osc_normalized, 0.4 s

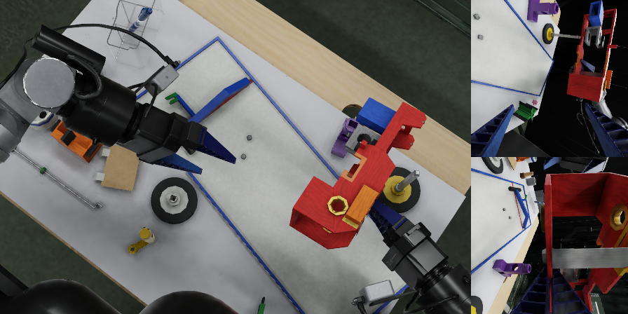R 414 -52 182, 20 97 -14, 13 11 99, 5. L 316 166 205, 30 -80 -51, 28 -44 85, 102. Camera 146 -2 1197, 19 14 -97, 59 -81 0

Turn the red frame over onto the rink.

[0.000, 0.000, 0.000, 0.000, 0.000, 0.000, 1.00, -0.030, -0.004, -0.005, 0.182, -0.372, -0.188, -1.00]
